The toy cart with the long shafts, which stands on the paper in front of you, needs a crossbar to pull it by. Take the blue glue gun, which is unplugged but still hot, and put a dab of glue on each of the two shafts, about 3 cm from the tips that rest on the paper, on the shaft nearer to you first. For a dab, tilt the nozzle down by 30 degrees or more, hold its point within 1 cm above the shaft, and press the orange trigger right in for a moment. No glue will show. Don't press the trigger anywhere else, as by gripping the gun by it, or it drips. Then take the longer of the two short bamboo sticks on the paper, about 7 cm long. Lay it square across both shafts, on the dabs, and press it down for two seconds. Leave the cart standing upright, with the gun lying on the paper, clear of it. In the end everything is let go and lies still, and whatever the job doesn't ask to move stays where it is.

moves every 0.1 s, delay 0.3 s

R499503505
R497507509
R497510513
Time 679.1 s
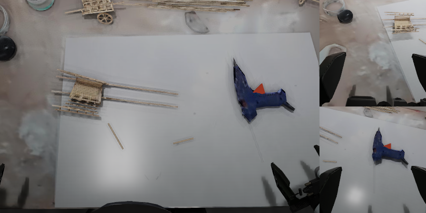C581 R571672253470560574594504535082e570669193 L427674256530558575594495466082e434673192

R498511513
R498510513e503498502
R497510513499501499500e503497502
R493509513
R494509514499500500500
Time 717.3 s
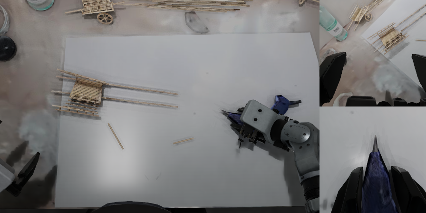C581 R558716277446578531549499587033e578658222 L446671266545548575567536436081e438674188

R502501498 L499505497497500500500
R502501498 L500505497
R502501498 L500505497
R502501498 L501504497
R502501498 L501502499
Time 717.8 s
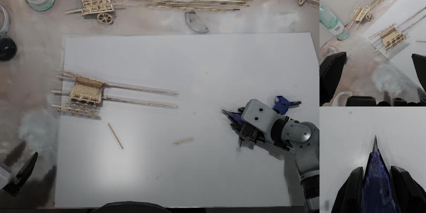C581 R558716278445577532550500587033e578659222 L445672265545549575569535436081e438673188

hold
hold
hold
hold
R501500500499500500514
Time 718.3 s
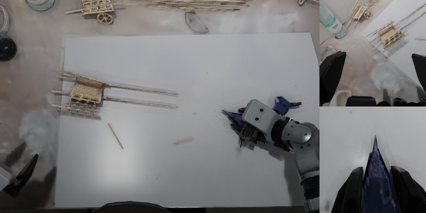C581 R558716277445577532550500587033e578659222 L445672265545550574569534436081e438673187

R500500500499500500512
R500500500500500500510
hold
hold
hold
R496488499500502500500
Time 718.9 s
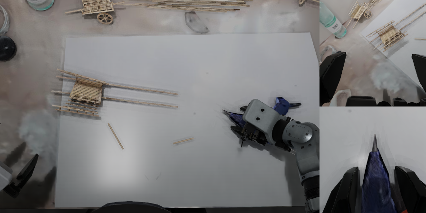C581 R558716277445577531550501587043e578657222 L445672265545550574569534436081e438673187

R493477499499504500500
R478470497499509499500
R463471495499512500500
R463481493499510500500
R472490494499506500500
R482496496499505500500
R483497497500504500500
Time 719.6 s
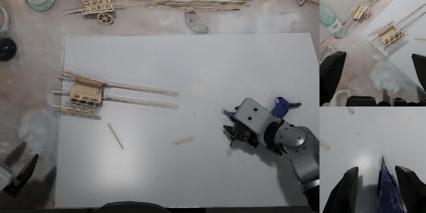C581 R549705275450578536560501580043e581652219 L445673265545550574569534436081e438673187

R483497498500504500500
R483497498500503500500
R486497497500503500500
R485498497500503500500
R484499497500503500500
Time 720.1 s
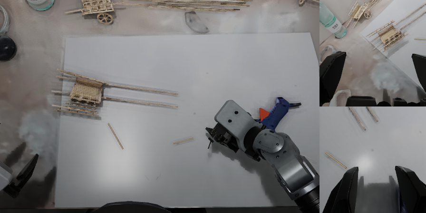C581 R541704273452579539564501576043e580653220 L445673265545550574569534436081e438673187

R483500497500503500500
R484500496500503499500
R483500496
R483500496499503499500
R485501496
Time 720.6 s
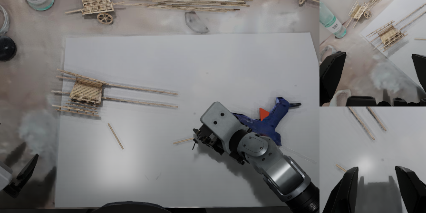C581 R535703272454579541568501574043e579656221 L445672265545550574569534436081e438673187

R485502494499502499500
R485501495500502499500
R483501495499502500500
R483502495499502500500
R483502495499503499500
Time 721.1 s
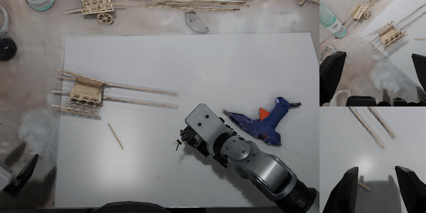C581 R528703271457579543571501571043e575662225 L445672265545550574569534436081e438673187

R483502495
R484501495499502499500
R486502496500502499495
R484502495500502500495
R484502496500502499500
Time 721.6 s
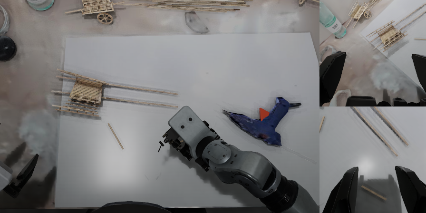C581 R521703270459580544574501568043e570668228 L445672265545550574569534436081e438673187

R482503495499501499500
R482504494499501499500
R482504494499502499500e489504508
R483503494e492501508
R482503493498501500500
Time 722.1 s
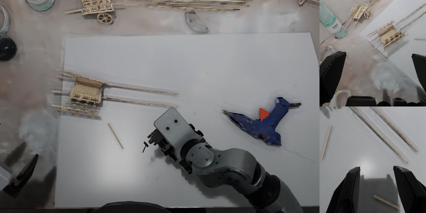C581 R514704269461580546577500564039e563673230 L445672265545550574569534436081e438673187

R481504493498502501500
R479503493499502501500
R480503495500502500500
R480503495500502500500
R482503495
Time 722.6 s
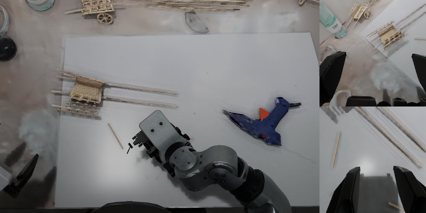C581 R508705268463580547579500561039e559675233 L445672265545550574569534436081e438673187

R483502495499501500500
R487501496
R487502495500501500500
R487502495
R486501496500501500500
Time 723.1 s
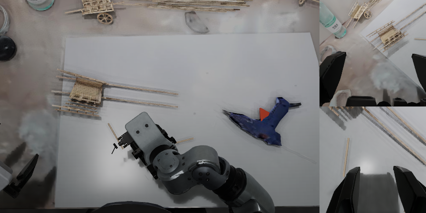C581 R501706267466581548582500558039e552678233 L445672265545550574569534436081e438673187

R488502498500502499500
R488501498
R489501497501501500500
R489500497
R489500498
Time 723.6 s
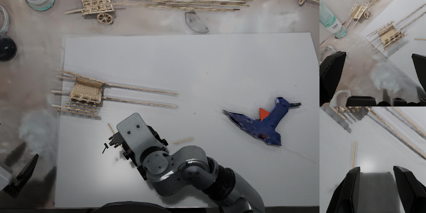C581 R498707266468582548584500555039e548679234 L445672265545550574569534436081e438673187

R491501497501500500500
R491500498
R491499498501501500500
R491500497
R490500497
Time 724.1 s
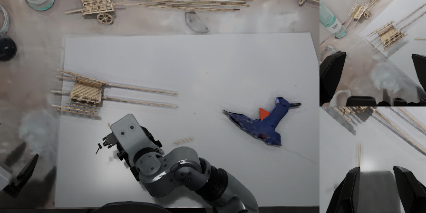C581 R495707266469582549585500553039e545680233 L445672265545550574569534436081e438673187

R491500498
R491499498501500500500
R490499498
R490499497
R491499498502500500500
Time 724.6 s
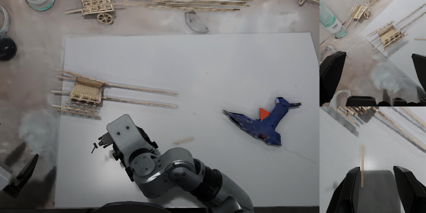C581 R494708265471582549586500551039e543681233 L445672265545550574569534436081e438673187

R491498498
R492498498
R494499497
R494498498
R494498497
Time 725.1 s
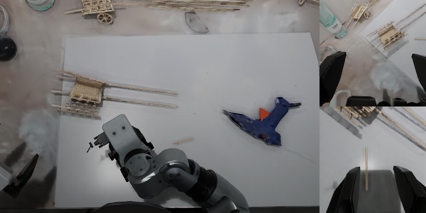C581 R492708265472582550587500550039e542681233 L445672265545550574569534436081e438673187

R494498497
R494498497
R495498498
R497498499
R498499500
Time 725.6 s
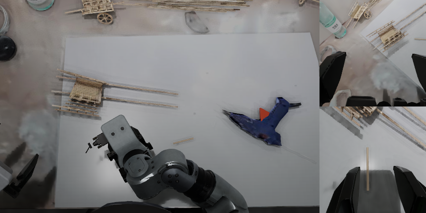C581 R491709265472582550587499550039e541681233 L445672265545550574569534436081e438673187

R499499500
hold
hold
hold
R498503500500500500482
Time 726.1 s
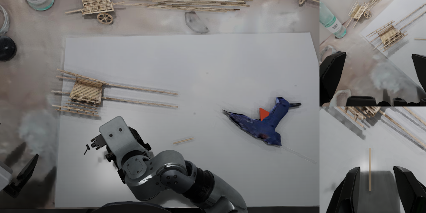C581 R490708265471581551586499550039e541681233 L445672265545550574569534436081e438673187

R497507500500500500482
R497510500500501500490
R498510500
R498510499
R498509499
R499508499
